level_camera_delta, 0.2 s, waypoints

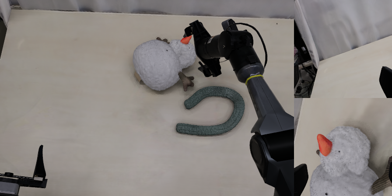R 146 800 440, -25 89 39, 43 46 -77, 100. L -299 682 128, 7 8 99, 91 39 -9, 100. Camera 925, 0 94 34, 100 0 0

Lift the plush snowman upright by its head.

R494508503495502501500
